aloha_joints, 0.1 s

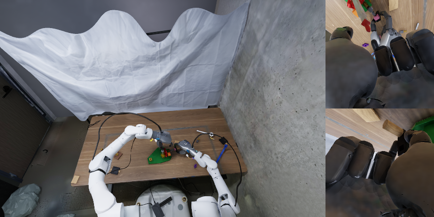R joints -59 -40 -8 -91 -48 33 2, 524 -153 68, 27 33 -90, -91 -22 -35, 15, tips -66 -153 217, -66 -176 218, -31 -144 124, -10 -148 121, 4 -150 111. L joints -11 33 62 -91 25 -45 -41, 466 -65 241, 7 1 -100, 36 -93 2, 43, tips -55 135 228, -53 188 229, -23 143 133, -4 147 129, 11 154 117. Camera -90 -40 1311, 67 -1 -75, -6 -100 -3
[-0.187, 0.568, 1.088, -1.593, 0.430, -0.791, -0.711, 0.46, -0.055, 0.135, 0.228, -0.053, 0.188, 0.229, -0.023, 0.143, 0.133, -0.004, 0.147, 0.129, 0.011, 0.154, 0.117, -1.028, -0.706, -0.137, -1.586, -0.842, 0.576, 0.030, 0.16, -0.066, -0.153, 0.217, -0.066, -0.176, 0.218, -0.031, -0.144, 0.124, -0.010, -0.148, 0.121, 0.004, -0.150, 0.111]

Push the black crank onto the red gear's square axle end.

[-0.187, 0.568, 1.088, -1.593, 0.430, -0.791, -0.711, 0.48, -0.055, 0.135, 0.227, -0.053, 0.188, 0.228, -0.023, 0.143, 0.133, -0.004, 0.147, 0.129, 0.011, 0.155, 0.117, -1.024, -0.703, -0.143, -1.597, -0.841, 0.569, 0.043, 0.00, -0.066, -0.153, 0.217, -0.065, -0.176, 0.218, -0.031, -0.144, 0.124, -0.010, -0.148, 0.122, 0.004, -0.150, 0.111]
